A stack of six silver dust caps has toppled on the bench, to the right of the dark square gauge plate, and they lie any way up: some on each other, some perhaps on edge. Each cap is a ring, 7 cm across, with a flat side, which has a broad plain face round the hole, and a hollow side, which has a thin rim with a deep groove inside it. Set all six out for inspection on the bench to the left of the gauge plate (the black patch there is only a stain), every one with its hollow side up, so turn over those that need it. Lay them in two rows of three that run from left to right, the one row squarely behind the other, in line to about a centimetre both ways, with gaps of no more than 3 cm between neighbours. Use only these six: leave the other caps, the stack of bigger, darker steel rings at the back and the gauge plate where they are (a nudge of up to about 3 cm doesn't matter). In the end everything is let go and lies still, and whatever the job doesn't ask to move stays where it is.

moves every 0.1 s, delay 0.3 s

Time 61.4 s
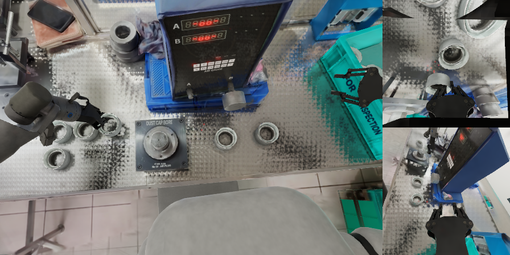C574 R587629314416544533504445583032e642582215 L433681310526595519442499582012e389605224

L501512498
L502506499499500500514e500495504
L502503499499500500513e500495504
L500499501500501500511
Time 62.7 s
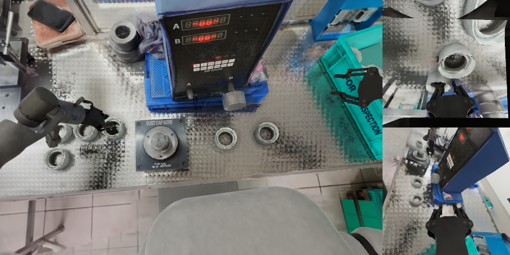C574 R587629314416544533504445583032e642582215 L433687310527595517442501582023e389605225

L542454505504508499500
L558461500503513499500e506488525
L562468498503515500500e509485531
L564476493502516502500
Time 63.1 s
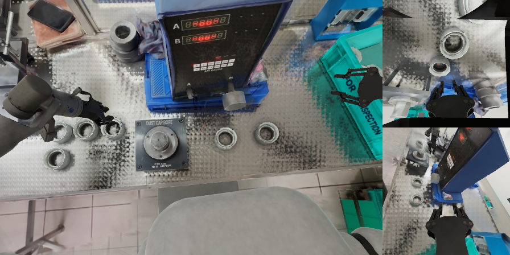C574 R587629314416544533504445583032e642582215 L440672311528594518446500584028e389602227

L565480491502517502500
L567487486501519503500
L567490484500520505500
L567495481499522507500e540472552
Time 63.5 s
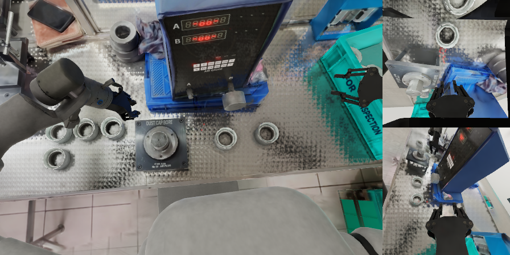C574 R587629314416544533504445583032e642582215 L465661311531594515464497593028e393598240

L565498481499522508500e549466550
L561503480501522510500
L562506477501523511500
L559513471500524513500e577468536
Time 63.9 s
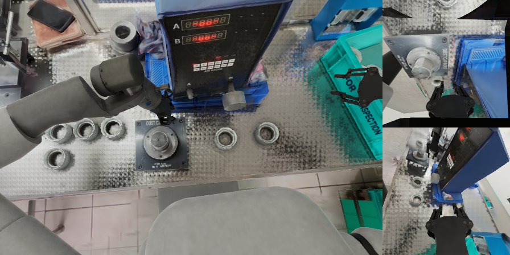C574 R587629314416544533504445583032e642582215 L495658304526597504496497600028e410590263

L557517470501524514500e586464526
L540524473503520513500
L528528474503516510500
L513525482502509506500e536494503
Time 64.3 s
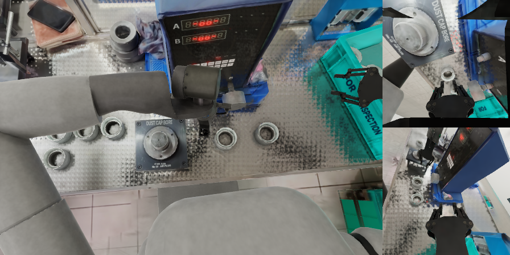C574 R587629314416544533504445583032e642582215 L520662294509600498529499596028e435580278

L505519489500504503500e519494500
L498509499
L499503499
hold
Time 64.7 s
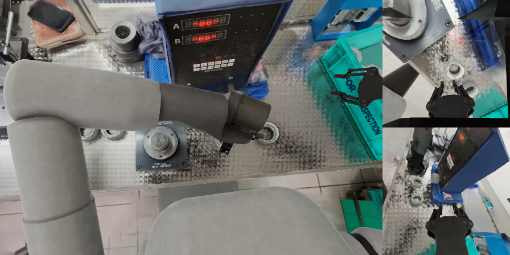C574 R587629314416544533504445583032e642582215 L527672287499600500543500590028e453576282

hold
L501507500
L501514501
L500526501
L500535502500500499500
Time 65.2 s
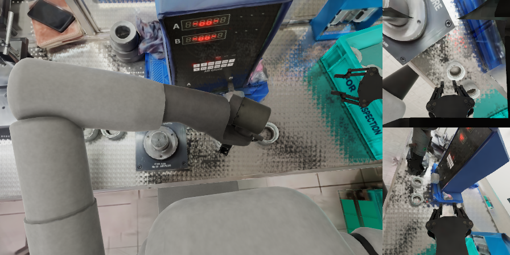C574 R587629314416544533504445583032e642582215 L527673287499600500543500590028e454576282

L500533500e506515504
L500526499e507509502
L499516501
L499511499
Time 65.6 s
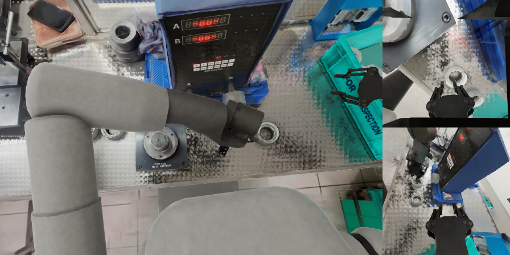C574 R587629314416544533504445583032e642582215 L528685288500600500543500590028e455582284

L500506499500500500473
L500503500500500500473
L500501500500500500484
L500500500500500500491
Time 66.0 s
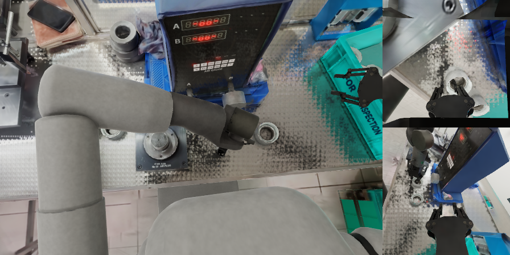C574 R587629314416544533504445583032e642582215 L527689288500600500543500590022e457584285

L500500500500500500491
L500500500500500500491
L500494500
L500487500
L497468501500497500491
L494453501500494499491
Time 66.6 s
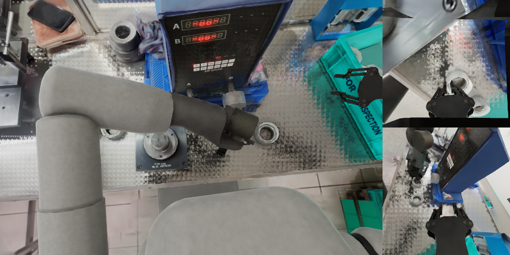C574 R587629314416544533504445583032e642582215 L527689287500600500543500590011e456583285

L483443503501483499491
L472440503501473499491e460469483
L466451503501469499491e463457474
L463461506503468500491
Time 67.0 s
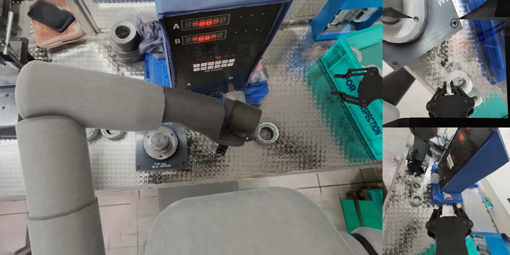C574 R587629314416544533504445583032e642582215 L523674287499600499531501595011e450575281

L458471506503466501491
L455475506502464501491e477451455
L453480504502462501491e485446447
L453483508503462502491e491452446
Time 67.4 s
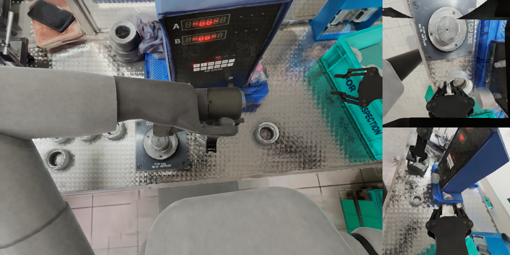C574 R587629314416544533504445583032e642582215 L511659286501600499488502599011e439561270

L455488507503465502491
L458491506502466501491
L458495504501466501491e483489469
L458498504501466501491e478497475
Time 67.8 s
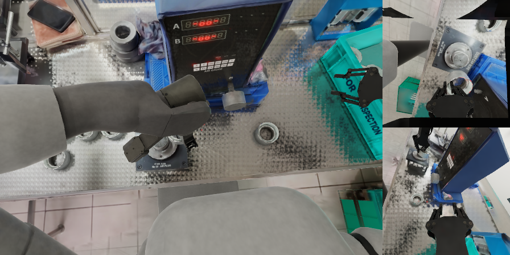C574 R587629314416544533504445583032e642582215 L494653286501600499440502580011e433546253

L460502501500466500491
L460503501501466500491
L459506501501466501491e446532490
L463510499500467499491
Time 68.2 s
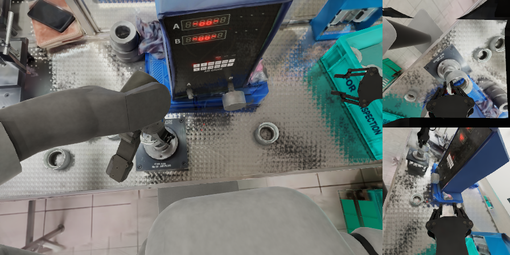C574 R587629314416544533504445583032e642582215 L477653286501600499409501541011e426543242

L466516497499467498491
L464520498499466498491e451553488
L465529497499466498491e455559487
L466536498499466498491
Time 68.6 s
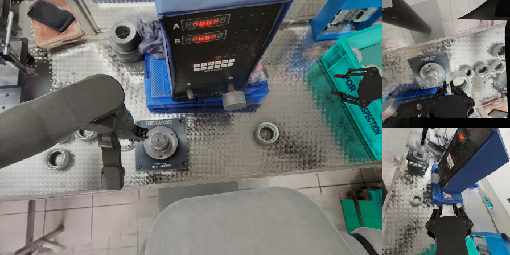C574 R587629314416544533504445583032e642582215 L460656287499600501400499494011e409555236

L474544497499474498491
L480550497499481499491e484541498
L491539496499490499491e491531502
L499526496499497499491
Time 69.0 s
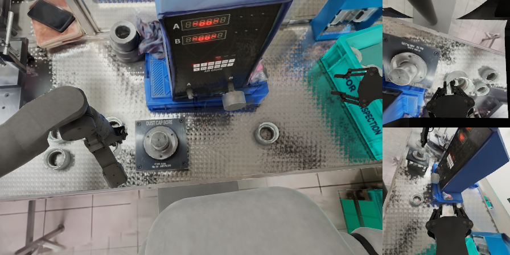C574 R587629314416544533504445583032e642582215 L446670287499600501413500451010e395573232

L502511500
L501503500e499506501
Le498506499
hold
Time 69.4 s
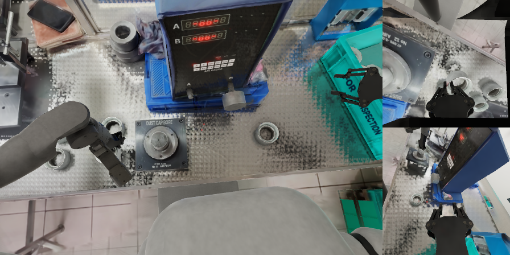C574 R587629314416544533504445583032e642582215 L444682285500600500417500444010e392582232

hold
hold
hold
L500504501
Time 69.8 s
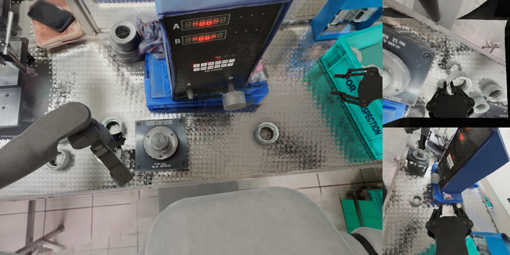C574 R587629314416544533504445583032e642582215 L444682285500600500417500444010e392584232

L500510501499500500491
L500515500
L500517500e498518505
L500514499e496522501
L502511497
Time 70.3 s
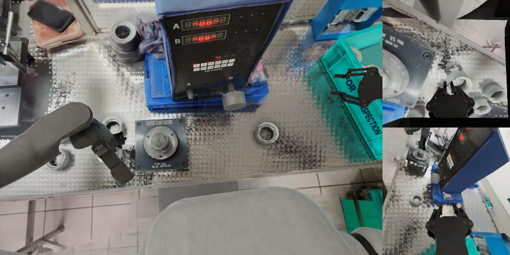C574 R587629314416544533504445583032e642582215 L444685286500600500417500443010e392585233

L501506498499499499514
L500503500499499500513
L500501500500500500511
hold
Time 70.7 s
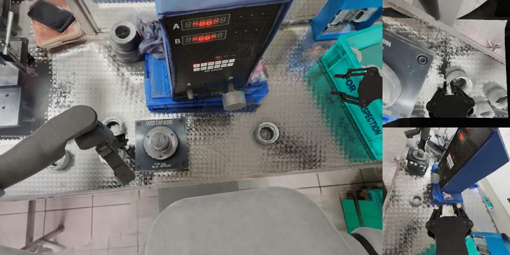C574 R587629314416544533504445583032e642582215 L444689286500600499418499443011e392589234

hold
hold
hold
L500494499
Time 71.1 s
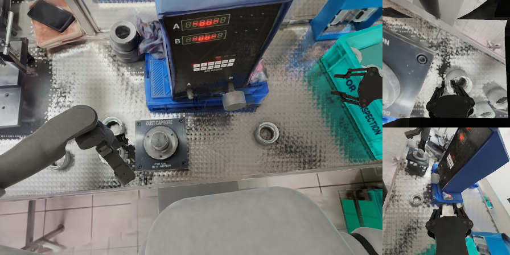C574 R587629314416544533504445583032e642582215 L444689286500600499418499443022e392589234

L500487500
L505470505498498498507
L509457508497497496507e500496497
L520447517495492492505e504489507
L532443518491487488500
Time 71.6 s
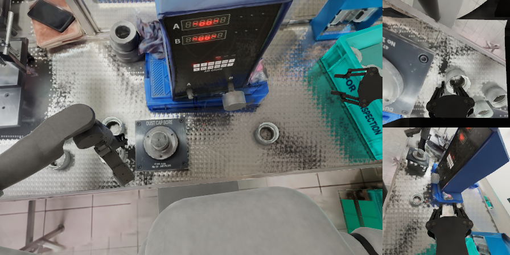C574 R587629314416544533504445583032e642582215 L444685285501600497418499443023e392588234

L543447521491482486500
L551454520491479483500
L558465517492478482500
L562472516493476482500
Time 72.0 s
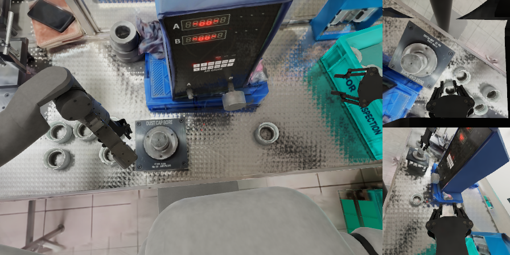C574 R587629314416544533504445583032e642582215 L458663290520597485430504428029e394584238

L565481511494475484500
L567486510495475485500
L568494505497475488500
L569498503498474490500
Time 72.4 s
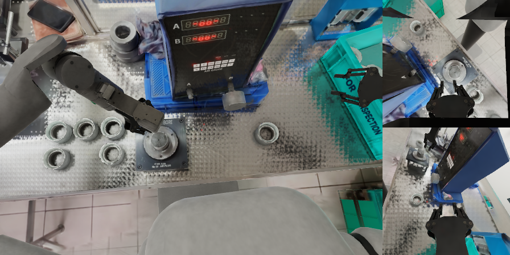C574 R587629314416544533504445583032e642582215 L480651297547587488458511410029e397581244

L569505499497475493500
L569510498497475495500e527529543
L569517495497476499500e541537553
L571521491495476500500
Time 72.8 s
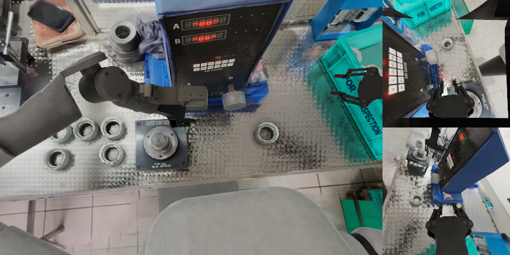C574 R587629314416544533504445583032e642582215 L511648303564576511504511401029e403585255

L571531489493475503500e577533557
L571540489491474506500e592534552
L561548486490479507500e588534539
L550550484491484508500e577532524
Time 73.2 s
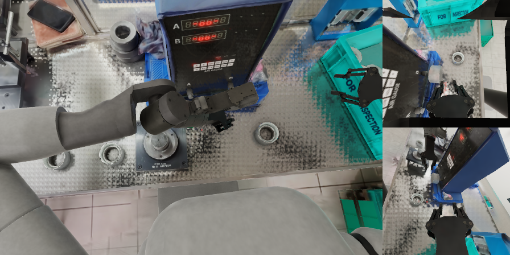C574 R587629314416544533504445583032e642582215 L534655304558576528537507407029e420595272

L527537488495493505500
L511523495498498501500
L503512499
L501505499
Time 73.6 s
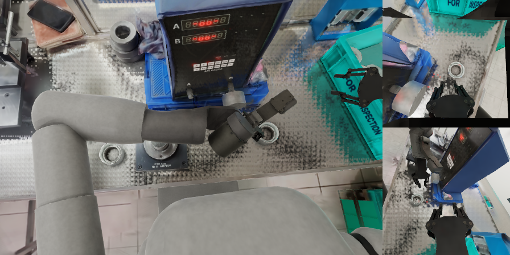C574 R587629314416544533504445583032e642582215 L553671300545584531556501417029e444605284

hold
hold
hold
L504505502
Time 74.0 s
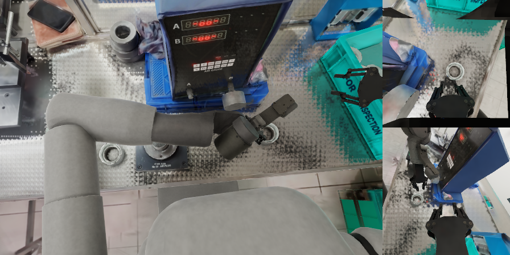C574 R587629314416544533504445583032e642582215 L554674300545584531557500418029e447608285

L507510504
L512521506
L516528508
L514526506
L511520505e511519497
L507513504e506517497
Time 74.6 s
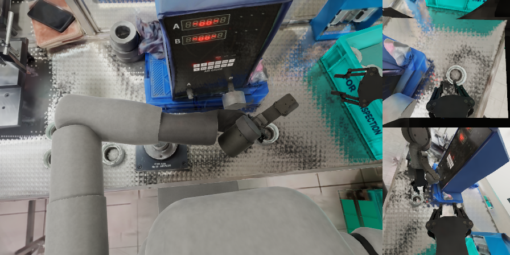C574 R587629314416544533504445583032e642582215 L558681303545584532557501418029e450611285

L506510501
L504504500499500500472
L501501500499501500472
L500500499500501500483
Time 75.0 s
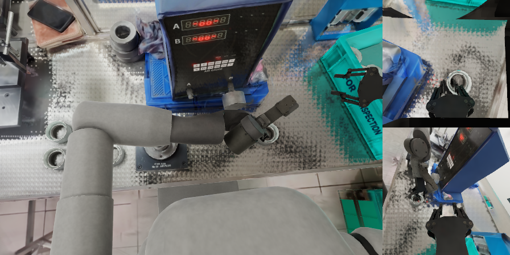C574 R587629314416544533504445583032e642582215 L561687305545584531557500418029e454616284

L500500500500500500490
L500500500500500500490
L500500501500500500490
L501493501
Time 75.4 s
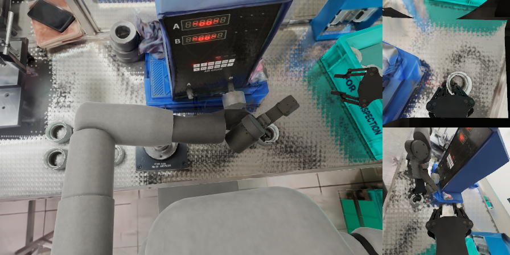C574 R587629314416544533504445583032e642582215 L562688305545584530556500417012e455616284

L501487501
L507467505502502497490
L512452507503503495490e497492502
L508436512506508489490e479491500
L503429512508513484490
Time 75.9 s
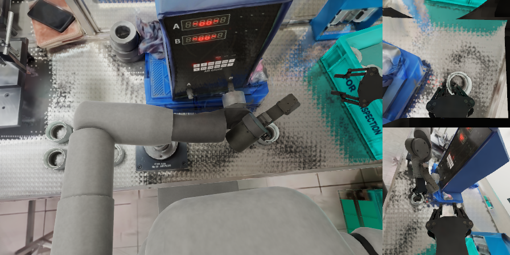C574 R587629314416544533504445583032e642582215 L562683305545584530555500417012e453615285

L482430514509516479490
L468433511509517476490
L448448509507514479490e417502464
L440456504506513481490e424505454
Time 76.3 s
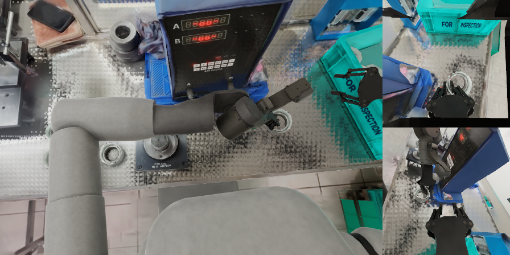C574 R587629314416544533504445583032e642582215 L563657309567569528539499408012e439611281

L433470501503510485490
L430478500502507489490
L429486498501504493490
L428490497501502495490e461500442
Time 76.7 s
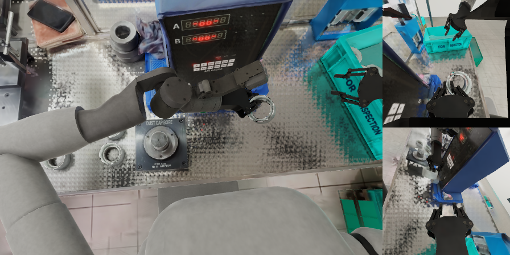C574 R587629314416544533504445583032e642582215 L543641310586548519522500402012e413610267

L428496496501499499490e468499442
L428500495
L428503493500496504490
L427507493499494506490
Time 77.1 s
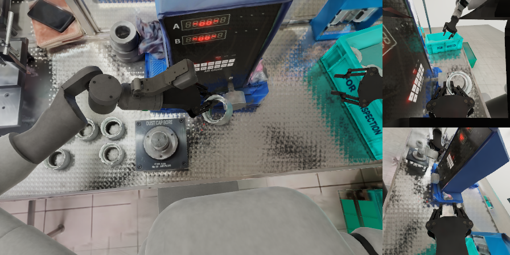C574 R587629314416544533504445583032e642582215 L511636307591540514516500401012e395608242

L429510492499494508490
L430513492499493509490
L430516491498491511490
L431519490497490512490
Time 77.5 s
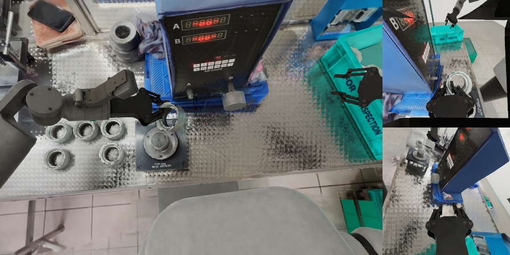C574 R587629314416544533504445583032e642582215 L482640303586547518521499402012e389603219

L433522489497489512490
L433525488496489513490
L435530487494488513490e507478473
L437533487494488513490e507476479
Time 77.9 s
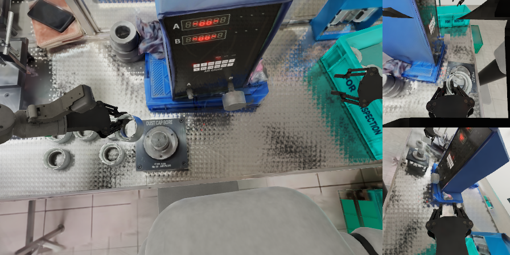C574 R587629314416544533504445583032e642582215 L454648298574562527534500406012e389597203

L439540484493489514490
L442542484493489512490
L453542486494492509490
L462542487496494506490
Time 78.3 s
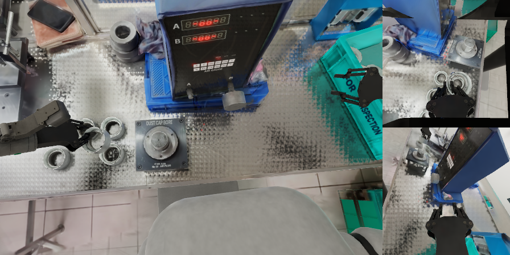C574 R587629314416544533504445583032e642582215 L428661292556577531549500413012e391591194

L479532491498497503490
L490523495
L499510499
L500504500
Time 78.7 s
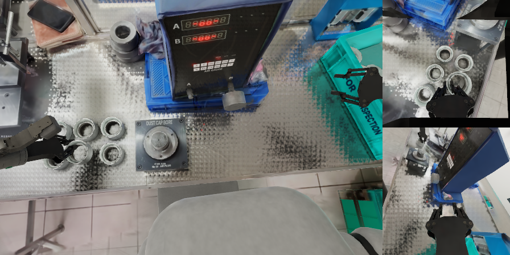C574 R587629314416544533504445583032e642582215 L414676287545583531556501417012e392589192

hold
hold
hold
hold
